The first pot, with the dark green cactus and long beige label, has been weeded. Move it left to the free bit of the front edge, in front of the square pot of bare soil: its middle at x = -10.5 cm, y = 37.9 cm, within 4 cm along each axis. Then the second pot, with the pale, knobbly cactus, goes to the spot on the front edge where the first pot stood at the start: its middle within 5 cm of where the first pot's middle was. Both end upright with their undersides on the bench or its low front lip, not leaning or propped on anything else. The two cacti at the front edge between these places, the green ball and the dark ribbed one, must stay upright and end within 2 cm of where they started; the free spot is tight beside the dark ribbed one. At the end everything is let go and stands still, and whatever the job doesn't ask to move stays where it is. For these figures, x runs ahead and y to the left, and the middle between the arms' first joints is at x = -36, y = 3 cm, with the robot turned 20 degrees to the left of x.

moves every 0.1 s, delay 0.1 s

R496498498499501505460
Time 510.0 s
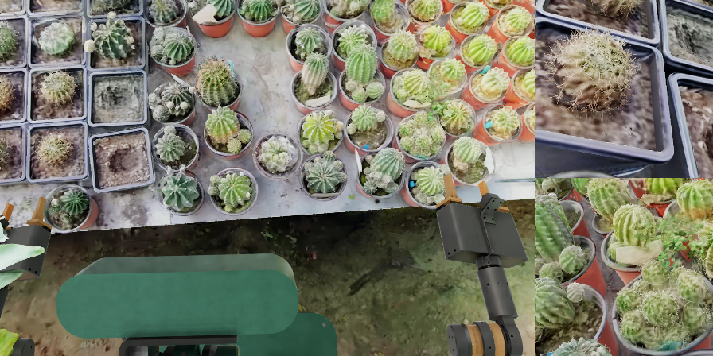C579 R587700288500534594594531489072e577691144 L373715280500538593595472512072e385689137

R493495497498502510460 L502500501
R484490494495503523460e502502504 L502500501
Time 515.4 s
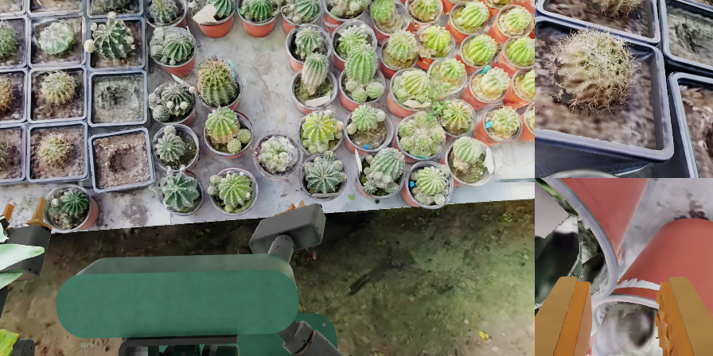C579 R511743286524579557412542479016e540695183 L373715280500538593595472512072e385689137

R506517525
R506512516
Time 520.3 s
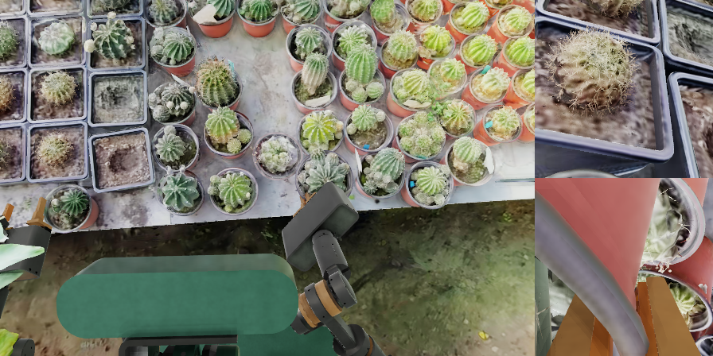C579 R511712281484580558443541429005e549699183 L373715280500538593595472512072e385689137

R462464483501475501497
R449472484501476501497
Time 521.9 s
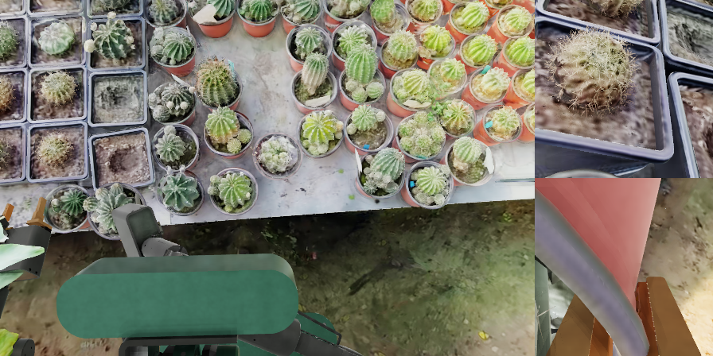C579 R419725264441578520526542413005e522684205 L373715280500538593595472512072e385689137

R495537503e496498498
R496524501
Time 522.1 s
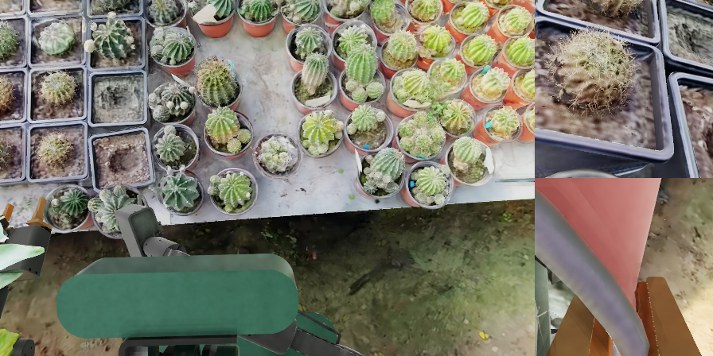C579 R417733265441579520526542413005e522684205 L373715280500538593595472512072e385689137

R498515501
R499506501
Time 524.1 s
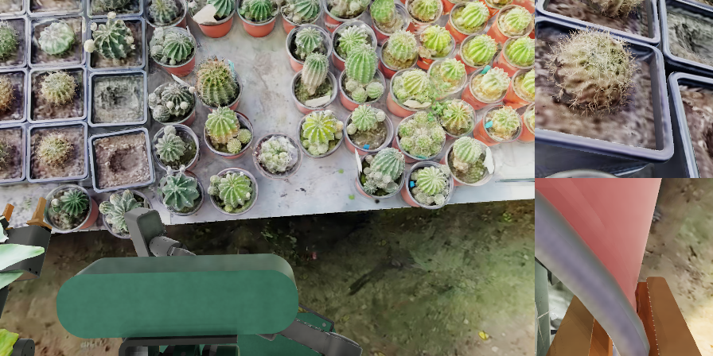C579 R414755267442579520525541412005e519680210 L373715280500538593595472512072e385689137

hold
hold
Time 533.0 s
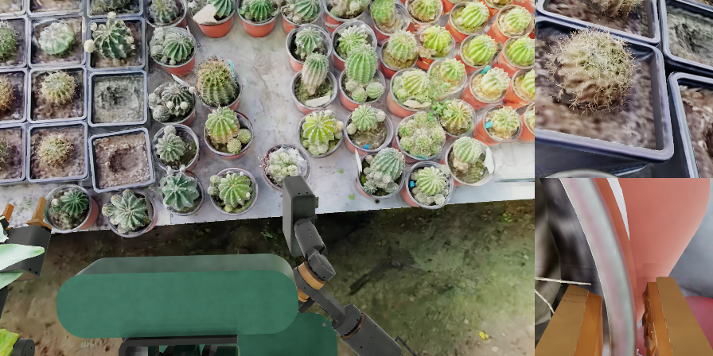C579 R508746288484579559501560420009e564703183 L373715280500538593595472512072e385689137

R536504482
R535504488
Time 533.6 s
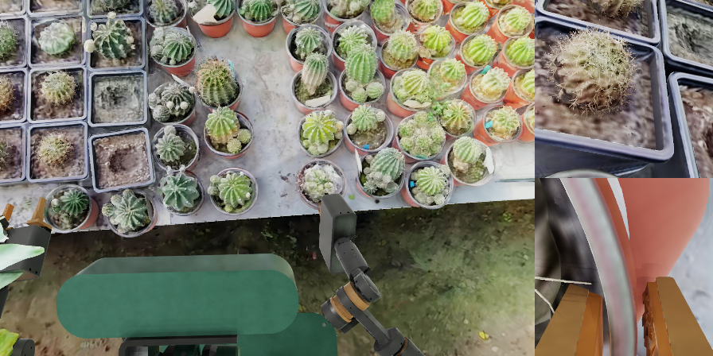C579 R525751282483579560501561420009e577703173 L373715280500538593595472512072e385689137

R502511499
R501505500
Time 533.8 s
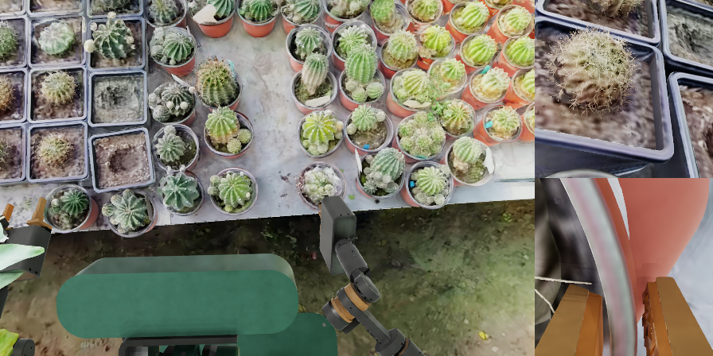C579 R525753281483579559502560420009e578703173 L373715280500538593595472512072e385689137

hold
hold
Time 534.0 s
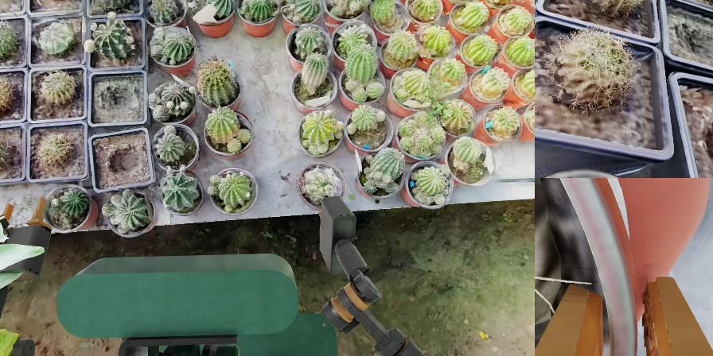C579 R525754281484579559502560420009e578703173 L373715280500538593595472512072e385689137

hold
hold
R499501499500500500514
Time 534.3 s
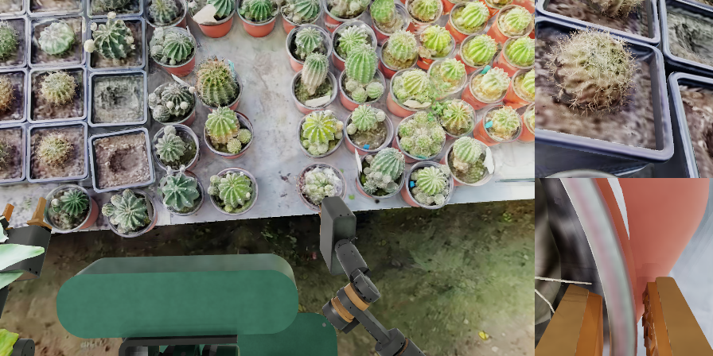C579 R525754281484579559502560420009e578703173 L373715280500538593595472512072e385689137

R500502497500500500506
R500502498
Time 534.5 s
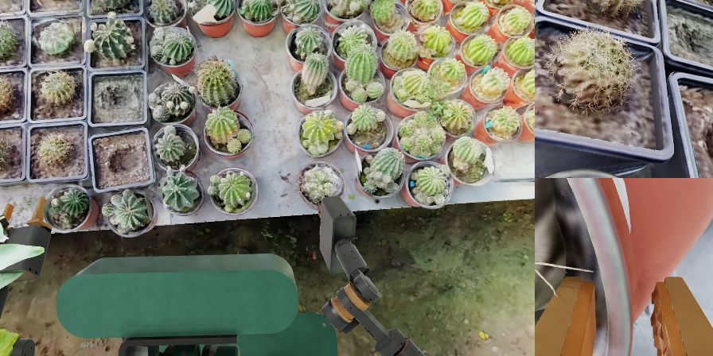C579 R525753282483578560502561421017e578703173 L373715280500538593595472512072e385689137

hold
hold
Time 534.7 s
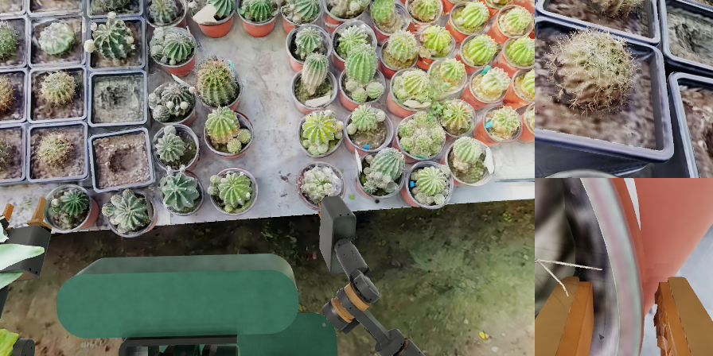C579 R525753282483578560502561421015e578703173 L373715280500538593595472512072e385689137

hold
R501497497
R502494494
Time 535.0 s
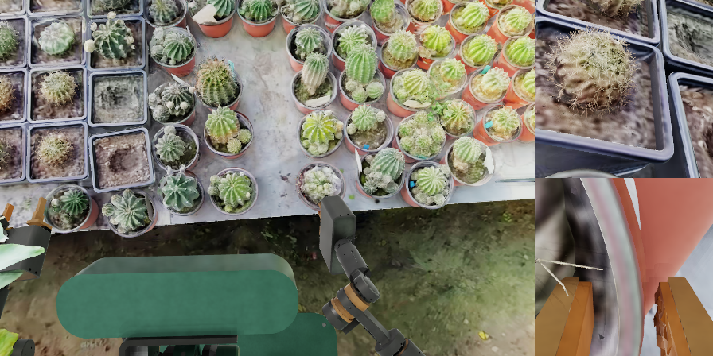C579 R525753282483578560501561421015e578703172 L373715280500538593595472512072e385689137

R502486489
R503481485
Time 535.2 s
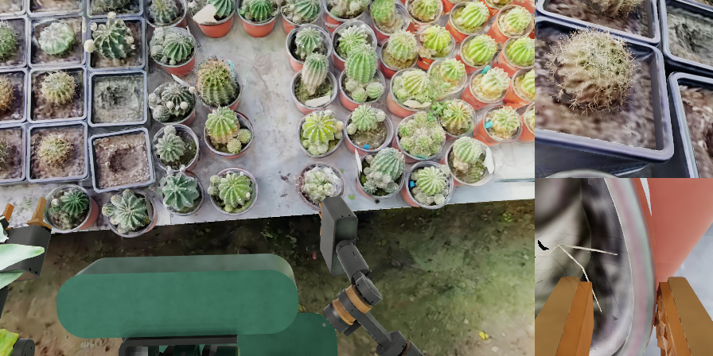C579 R526750280483578561501562421015e579702170 L373715280500538593595472512072e385689137

R503473485
R504467485
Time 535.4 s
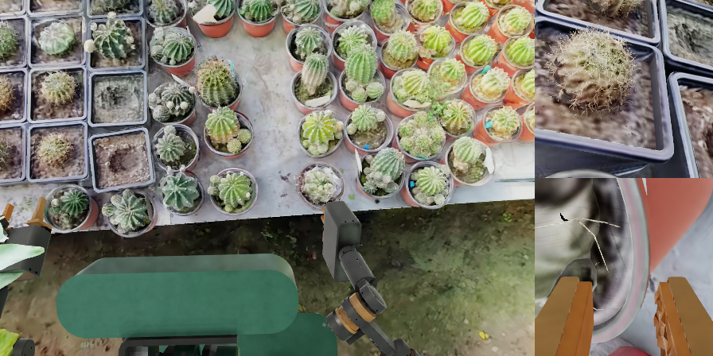C579 R527744276483578560501562421015e579701168 L373715280500538593595472512072e385689137

R502467489
R501470493
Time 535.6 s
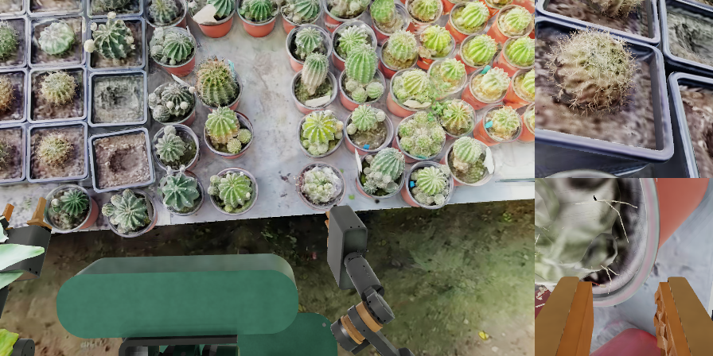C579 R528737274484578560501561421015e578701166 L373715280500538593595472512072e385689137

R500479496
R500488498
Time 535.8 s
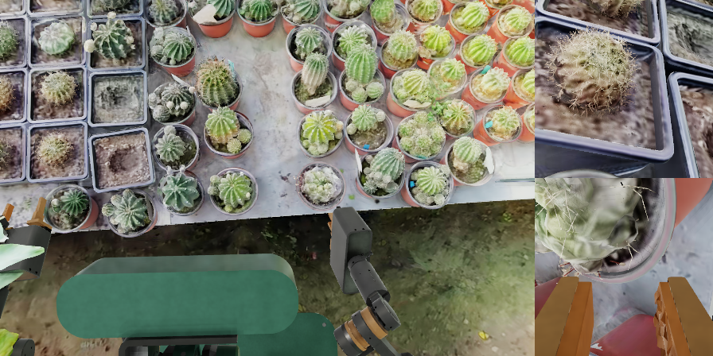C579 R528731273483577561501562422015e577701166 L373715280500538593595472512072e385689137

R500495499
hold
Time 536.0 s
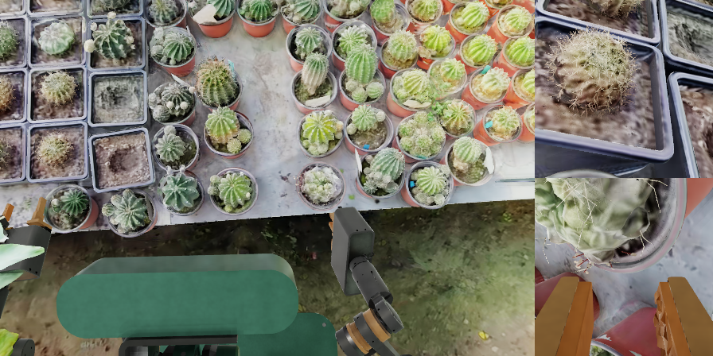C579 R528731273483578561501562421015e577700166 L373715280500538593595472512072e385689137

hold
hold
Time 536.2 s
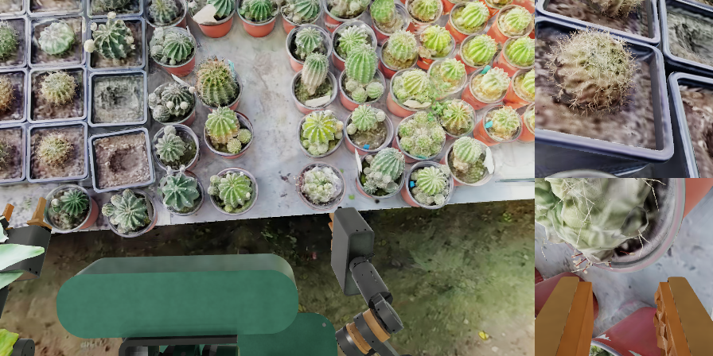C579 R528731273483578561501562421015e577700166 L373715280500538593595472512072e385689137

hold
hold
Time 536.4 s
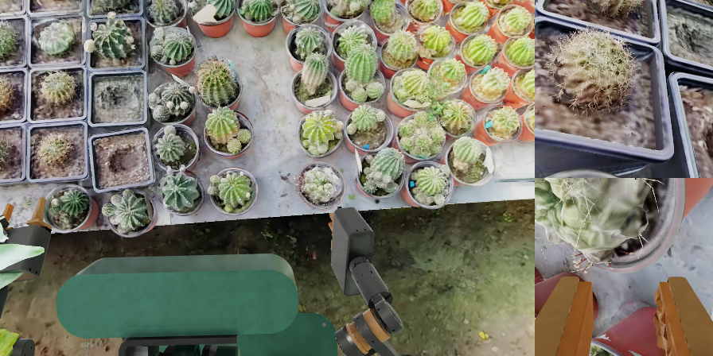C579 R528731273483578561501562421015e577700166 L373715280500538593595472512072e385689137

hold
hold
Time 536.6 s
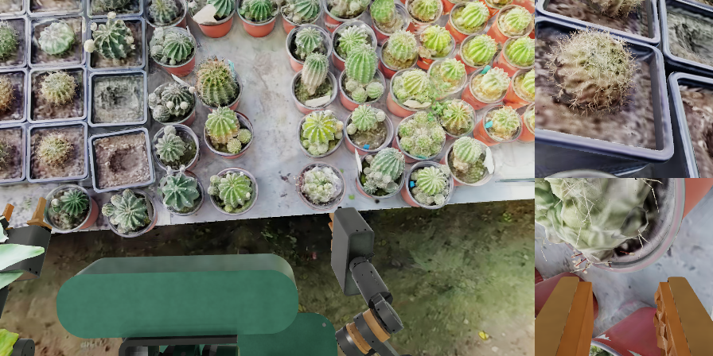C579 R528731273483578561501562421015e577700166 L373715280500538593595472512072e385689137

hold
hold
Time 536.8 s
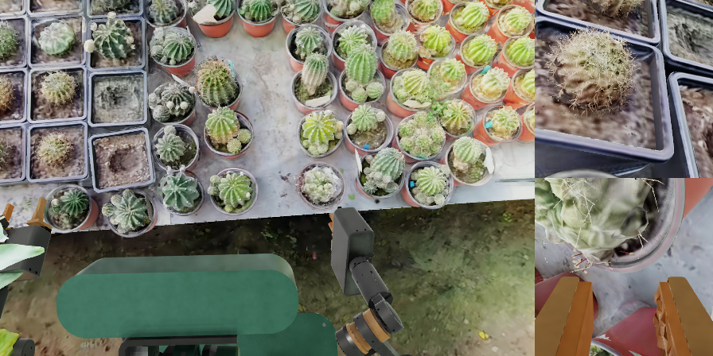C579 R528731273483578561501562421015e577700166 L373715280500538593595472512072e385689137

hold
hold
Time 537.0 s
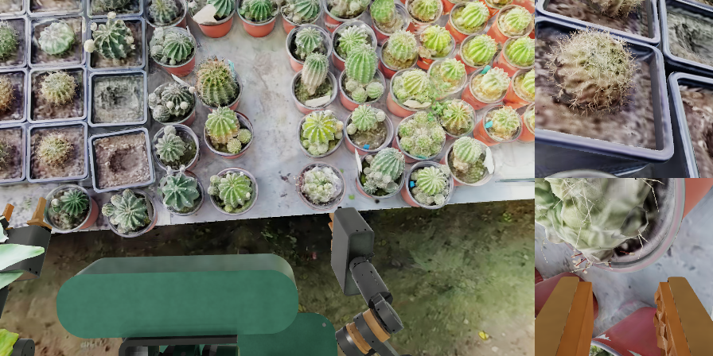C579 R528731273483578561501562421015e577700166 L373715280500538593595472512072e385689137

hold
hold
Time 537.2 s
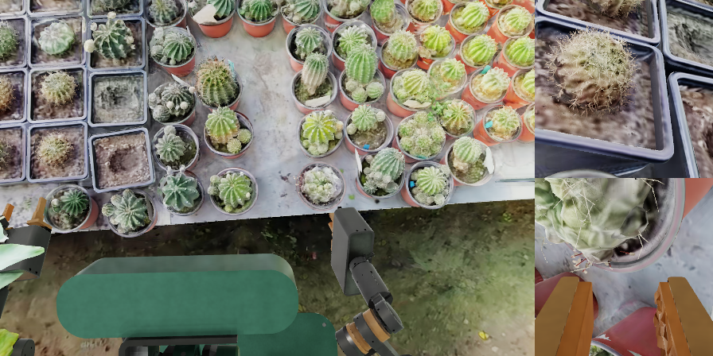C579 R528731273483578561501562421015e577700166 L373715280500538593595472512072e385689137

done
